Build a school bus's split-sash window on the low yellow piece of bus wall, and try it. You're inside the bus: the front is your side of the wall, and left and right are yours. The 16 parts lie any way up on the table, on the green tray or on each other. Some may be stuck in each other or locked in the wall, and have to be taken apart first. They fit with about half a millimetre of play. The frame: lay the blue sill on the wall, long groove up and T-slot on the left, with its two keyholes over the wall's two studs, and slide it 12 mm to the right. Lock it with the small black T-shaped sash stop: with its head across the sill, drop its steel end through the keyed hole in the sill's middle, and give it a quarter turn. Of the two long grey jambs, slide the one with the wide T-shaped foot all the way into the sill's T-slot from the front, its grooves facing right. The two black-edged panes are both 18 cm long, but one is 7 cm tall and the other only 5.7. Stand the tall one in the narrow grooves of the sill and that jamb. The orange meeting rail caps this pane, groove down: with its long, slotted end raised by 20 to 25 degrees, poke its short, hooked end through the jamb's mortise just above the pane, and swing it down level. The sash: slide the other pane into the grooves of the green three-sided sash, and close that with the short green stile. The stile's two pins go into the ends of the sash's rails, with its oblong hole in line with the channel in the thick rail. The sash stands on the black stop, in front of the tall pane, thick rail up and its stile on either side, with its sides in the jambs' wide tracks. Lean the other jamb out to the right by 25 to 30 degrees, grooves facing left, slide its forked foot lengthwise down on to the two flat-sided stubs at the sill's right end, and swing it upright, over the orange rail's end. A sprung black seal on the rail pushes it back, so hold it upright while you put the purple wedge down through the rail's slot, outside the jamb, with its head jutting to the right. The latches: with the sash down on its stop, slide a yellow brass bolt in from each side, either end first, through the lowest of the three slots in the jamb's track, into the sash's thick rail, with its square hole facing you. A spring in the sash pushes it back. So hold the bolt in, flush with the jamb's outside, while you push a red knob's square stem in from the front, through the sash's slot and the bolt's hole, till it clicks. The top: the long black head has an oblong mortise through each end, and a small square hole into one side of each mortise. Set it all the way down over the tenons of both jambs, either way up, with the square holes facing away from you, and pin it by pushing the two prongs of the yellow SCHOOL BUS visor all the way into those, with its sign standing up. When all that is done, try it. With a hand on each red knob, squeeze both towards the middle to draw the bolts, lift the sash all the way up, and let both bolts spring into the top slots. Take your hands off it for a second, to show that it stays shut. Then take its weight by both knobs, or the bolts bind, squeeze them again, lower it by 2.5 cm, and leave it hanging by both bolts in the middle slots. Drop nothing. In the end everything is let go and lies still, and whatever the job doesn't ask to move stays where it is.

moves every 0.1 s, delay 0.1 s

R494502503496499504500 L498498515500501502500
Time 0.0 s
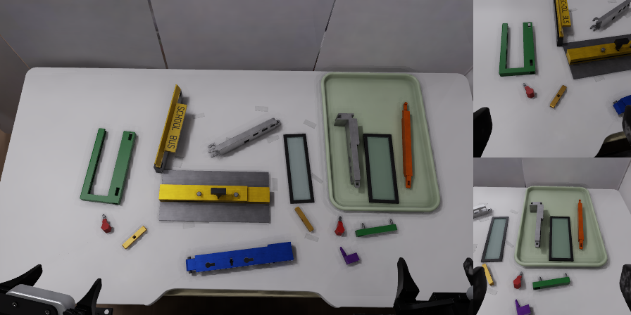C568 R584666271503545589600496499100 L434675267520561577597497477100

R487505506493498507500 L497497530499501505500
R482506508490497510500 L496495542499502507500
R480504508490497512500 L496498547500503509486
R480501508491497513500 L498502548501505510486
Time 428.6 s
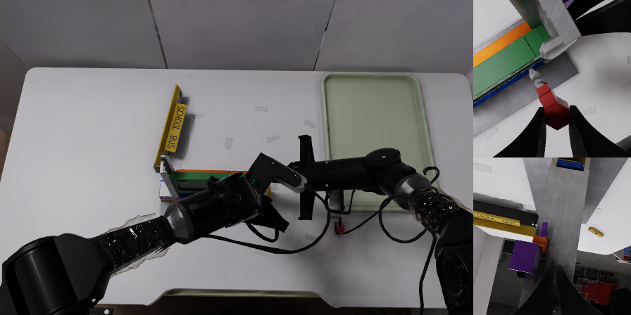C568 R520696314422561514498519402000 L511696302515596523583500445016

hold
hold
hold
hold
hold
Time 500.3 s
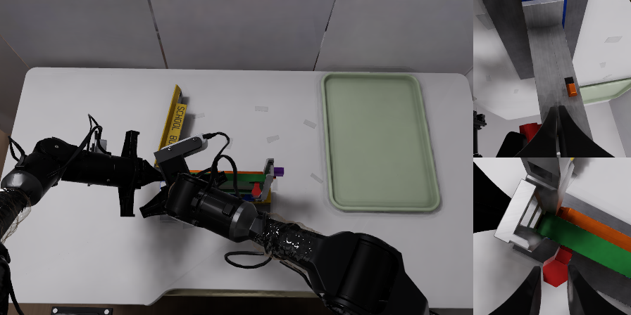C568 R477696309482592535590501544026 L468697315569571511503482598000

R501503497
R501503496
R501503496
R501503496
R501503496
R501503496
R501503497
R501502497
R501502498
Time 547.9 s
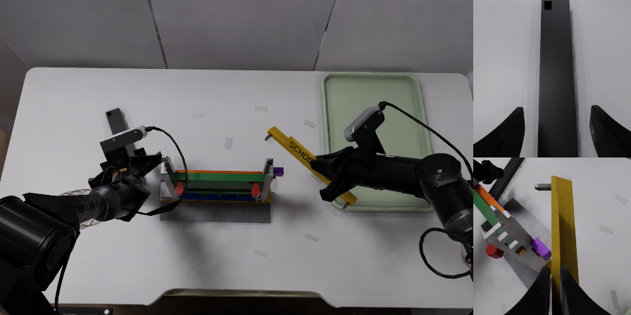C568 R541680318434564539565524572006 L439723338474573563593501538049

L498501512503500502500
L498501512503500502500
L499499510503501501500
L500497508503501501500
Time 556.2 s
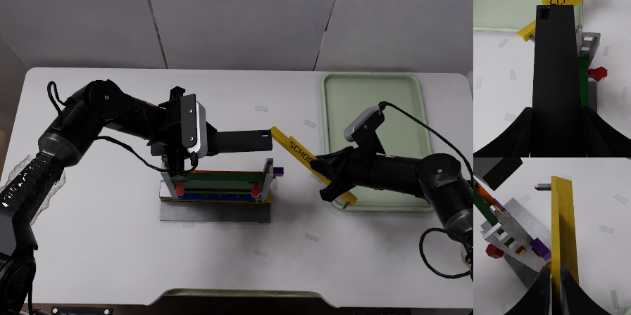C568 R541680318434564539565524572006 L494671324570572505504503400036

L507496484499505498490
L507496485499504498490
L507496485499504497490
L507496485499504497490
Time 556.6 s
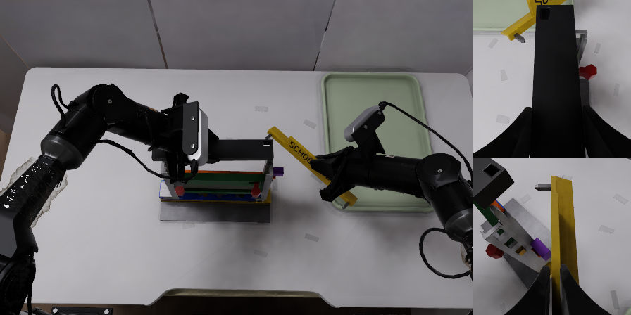C568 R541680318434564539565524572006 L495673321569572502501502400036

L507495487500504497490
L507493490500503497490
L506492492500502497490
L506492493500501497490
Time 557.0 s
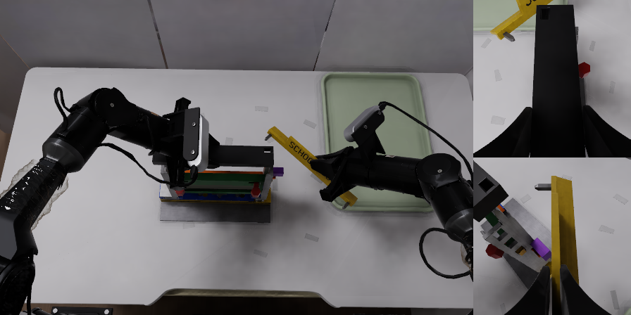C568 R541680318434564539565524572006 L495674320569572500498502400036

L506491493500501497490
L506492493500501497490
L506492493499501497490
L505492494499501497490
L505492494499501497490
L505492494500501497490
L505492495500501497490
L505492495500501497490
L505492495500501497490
L505492495500501497490
L505492495500501497490
L505493495500501497490
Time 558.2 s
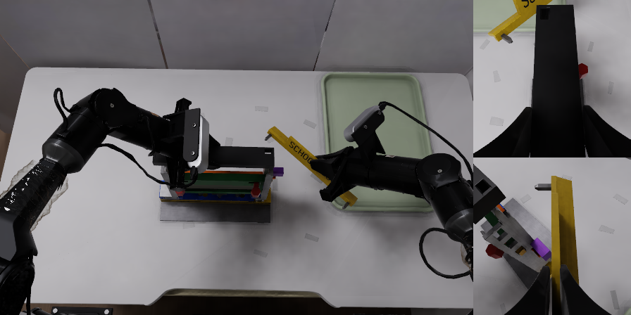C568 R541680318434564539565524572006 L495673319570572500498502400036

L504495496
L502498497
L501499498
L501500498
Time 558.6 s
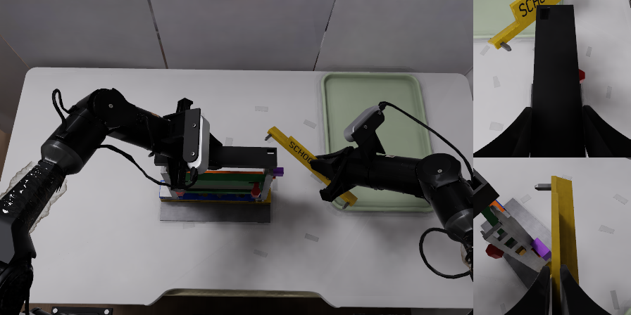C568 R541680318434564539565524572006 L496672318571571499497502400036

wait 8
L500503500
L500506499
L500506500
L500505501
L500504503
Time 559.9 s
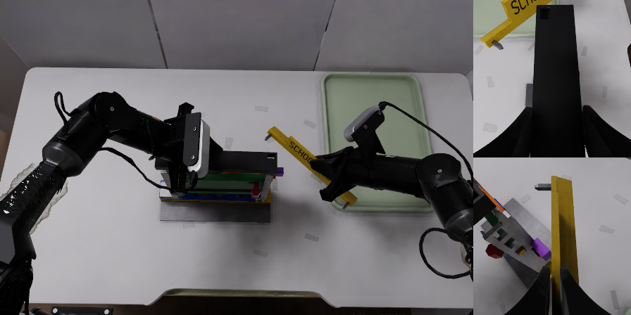C568 R541680318434564539565524572006 L496673317571570497496501400036

L500503503
L500502503
L500501503
L500501504
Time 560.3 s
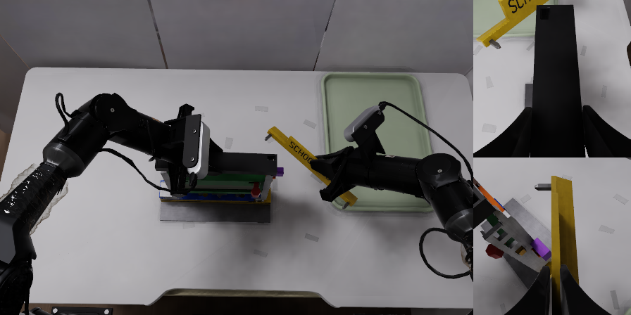C568 R541680318434564539565524572006 L496674316571570497495500400036

L500501504
L500501503
L500501504
L500501503
L500501503
L500501504
L500500504
L500500504
L500500504
L500500504
L500500504
L500501503
L500500503
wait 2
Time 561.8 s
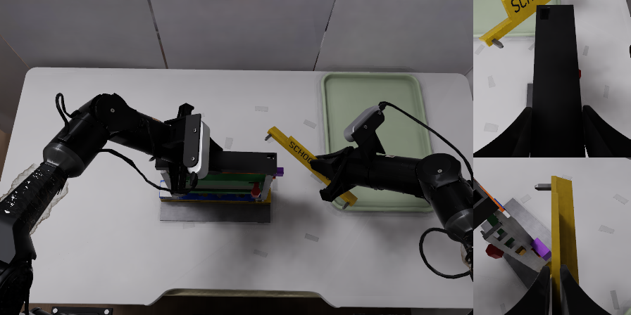C568 R541680318434564539565524572006 L496674317571570498496501400036

hold
L500501502
L500501503
L500503503
L500504502
L500504502
L500504502
L499504501
L499504501
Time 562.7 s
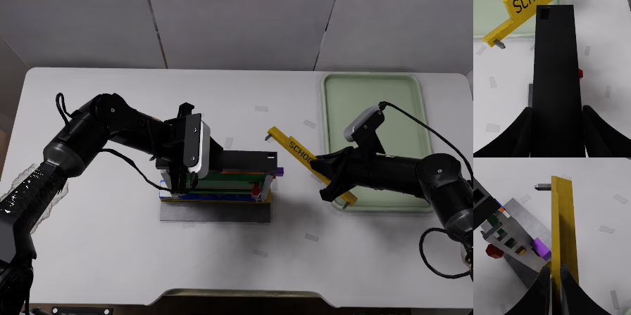C568 R541680318434564539565524572006 L496674317571570499496502400036

L499504501
L499504501
L499504501
L499503500
L499502500
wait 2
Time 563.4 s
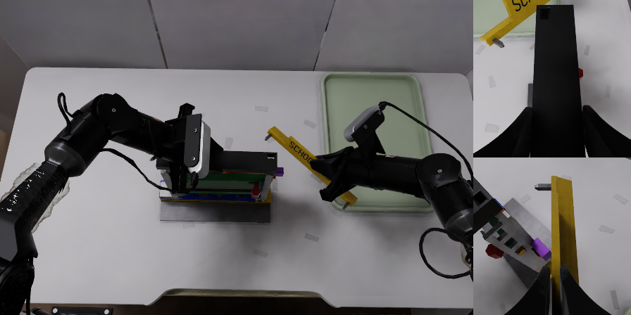C568 R541680318434564539565524572006 L496675317571570498496502400036

hold
L500503500500499500490
L500505500
L500506500
L500505500
L500505500
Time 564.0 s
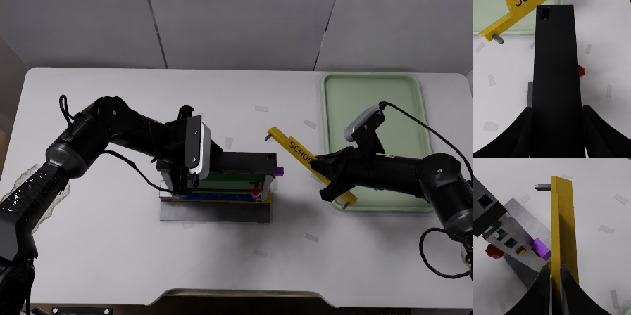C568 R541680318434564539565524572006 L496676318571570499497502400036

L500506500
L500505500
L500503500
hold
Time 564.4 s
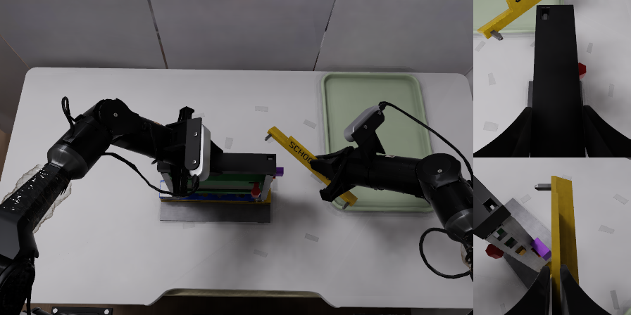C568 R541680318434564539565524572006 L496678318571570500497502400036

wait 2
L500502500
L500504499
L500505499
L500505500
L500503500
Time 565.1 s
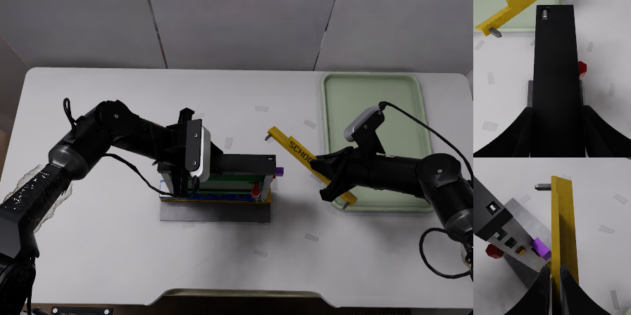C568 R541680318434564539565524572006 L496679318571570500497502400036

L499503500
L499503499
L499503499
L499503499
L499503499
L500503499
L500503499
L499503499
L499503499
L499503499
L499503499
L499503499
L499503499499500502490
L499503499
L499503500
L499503501
L499503501
L499503501
L499503501
L499503501
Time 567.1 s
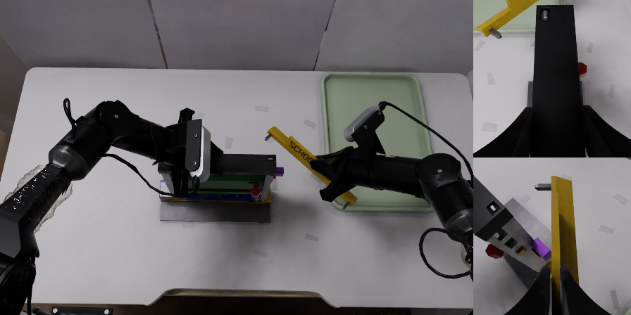C568 R541680318434564539565524572006 L496679318571570500498502400036

L499503501
L499502500
L499502500
L499502500
L499502500
L499502500
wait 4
L499502500501500501514
L499501500501500501513
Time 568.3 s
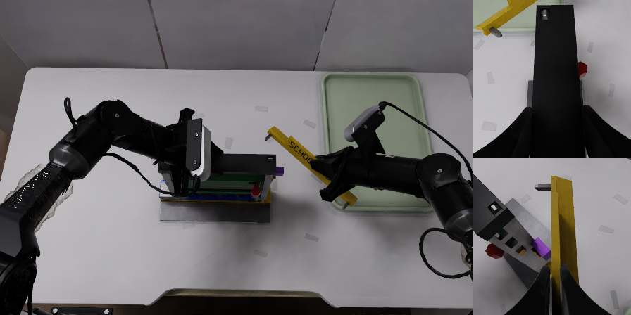C568 R541680318434564539565524572006 L496679318571570499498501400037

L500501499500500501511
L502497498
L503494498
L503493498
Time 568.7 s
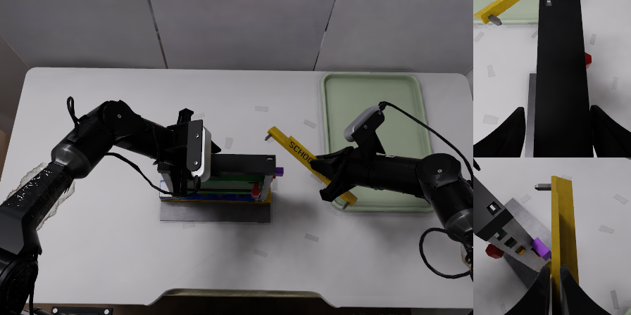C568 R541680318434564539565524572006 L495681319569573500498502400048

L504493498
L504493498
L504493498
L504492498
L504492498
L503493498
L503493498
L503493498
L503493498
L503493498
L503493498
L503494498
L502495498
L501496499
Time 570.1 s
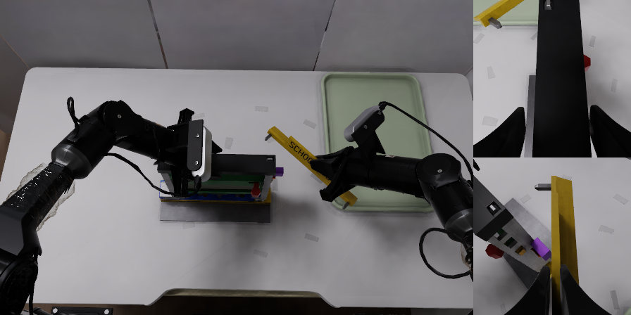C568 R541680318434564539565524572006 L496681318569572500498502400048

L501496499
L501496499
L501496499
L501496499
L501496499
L501497499
L501498499
hold
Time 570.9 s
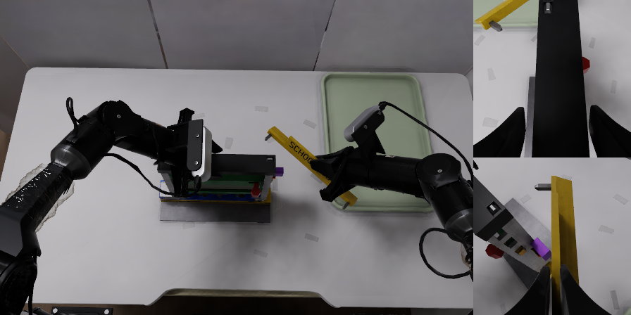C568 R541680318434564539565524572006 L496680318570572500498502400048

hold
L490488498
L480477498
L482480498
L478480508500495500500
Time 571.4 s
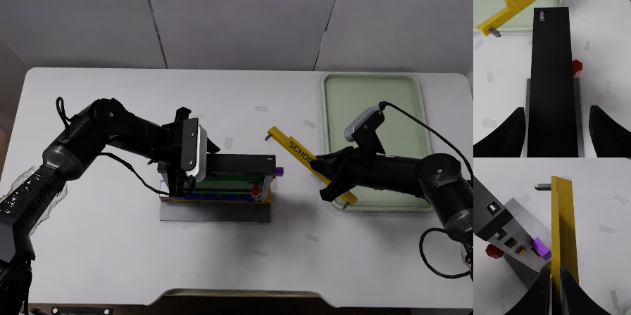C568 R541680318434564539565524572006 L493674317571570499497502400048

L475479516500490500500
L474479519499488500500
R490494509503494499495 L473482517496485500500
R480488518506488497495 L473488514493483499500
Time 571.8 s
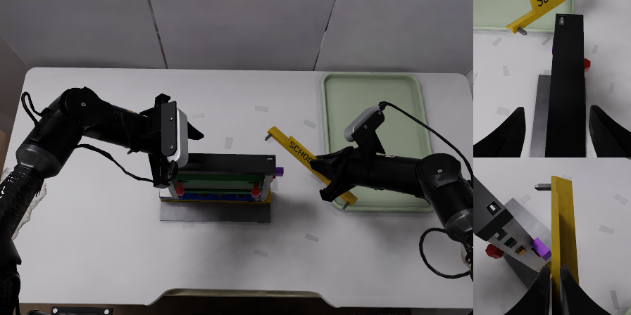C568 R541680319434564539565524572006 L486667322572569507509500400048

R480487518506488497495 L479494510493486500500
R475486517507484496495 L480497508492485499500
R470486516506480496495 L479498508490483498500
R475489511505483497495 L483500505491487499500
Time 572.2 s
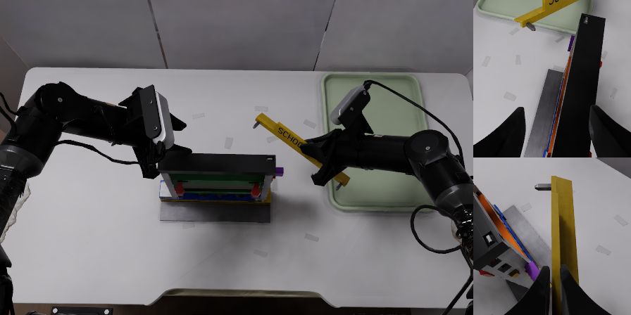C568 R534676328431564534555516582006 L480665324572569513525492403048

R472490510505482496495 L483502504489486498500
R468490511506480496495 L483504503488484497500
R475492507505484496495 L487503502490488497500
R472494505505483496495 L486504503489487496494
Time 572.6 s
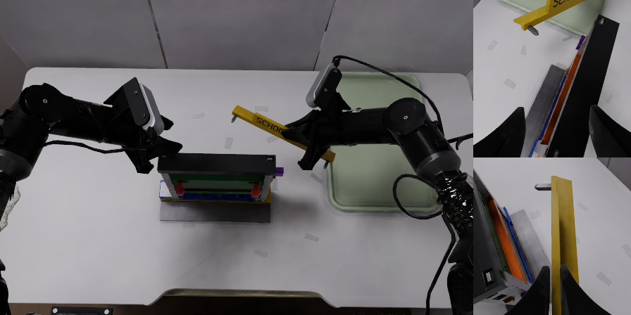C568 R525674333428565524539509591006 L475665325571568516539480410048

R467495506505481495495 L484504503488485496494
R472496504505485496495 L487505501490487497500
R469497500505484496495 L488505501489487496500
R465498498505483495495 L487505501488486496500
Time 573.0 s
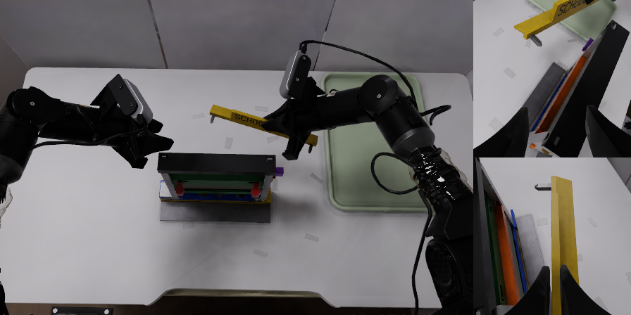C568 R515673336427566516525504597006 L471666326572568518549469418042

R469498498505485496495 L489505501490488496500
R467499492504486496495 L487506501489487496495
R465500487503487496495 L487507500488486495495
R470499488502489497495 L488506500489488496500
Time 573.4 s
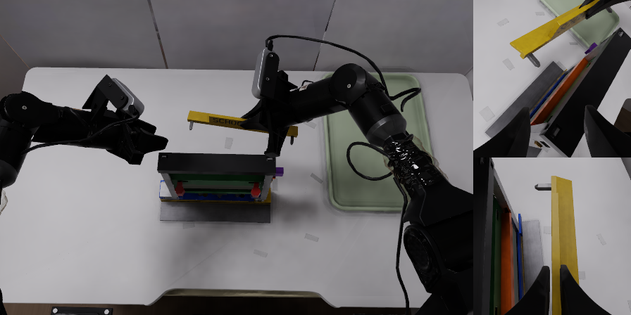C568 R504674336428569508509498600006 L468667325572567519558458430038

R474499485501492498495 L488507499488486495500
R478498484500495499495 L486508499487485494500
R486497489 L485510498484483493495
R491497493 L485511498483482493495
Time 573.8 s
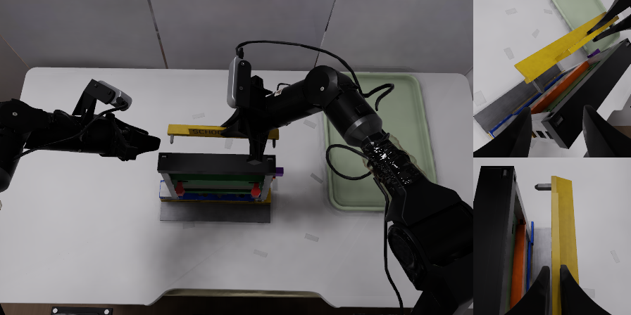C568 R496675331428570502501498600006 L464669325573565521564445446035

R497497498 L485512496483482493495
R499497500 L486512496483482492500
R499497500 L486513496483482492500
R499497500 L486513496483482492500
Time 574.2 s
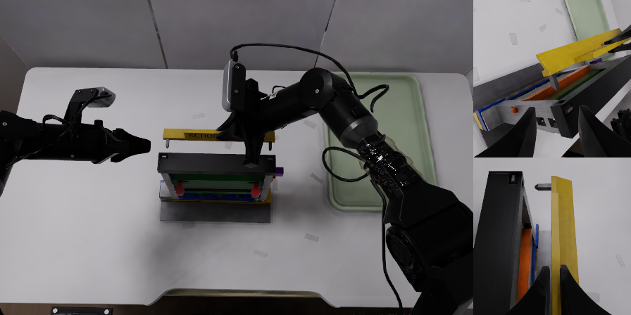C568 R496675330428570502501498600006 L460673323574563523567432471031

R499497500 L488513496485484492500
R499497500 L489513496487486493500
R499498500 L491511497490488495500
L493508499493491497500
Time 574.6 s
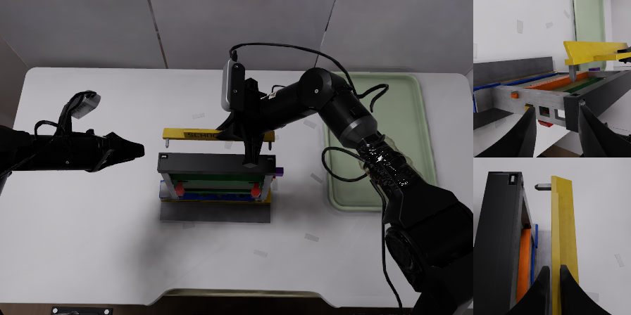C568 R495674331429570502501498600006 L458677321575561524564424493031

L494508500495493498500
L494509501496494498500
L494511500495494498500
L493512500495494498500
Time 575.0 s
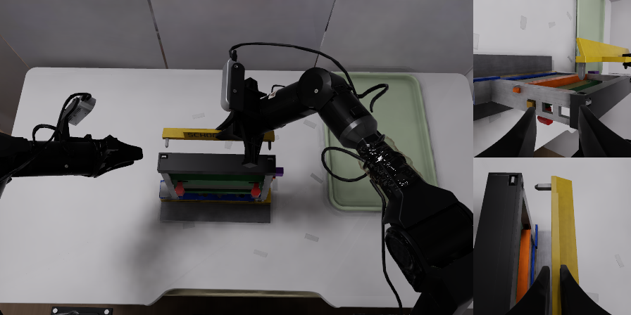C568 R495674331429570502501498600006 L457678320576560525562422500031

L494510501496495499500
L495508502497496500500
L496506502498497500500
L496506502
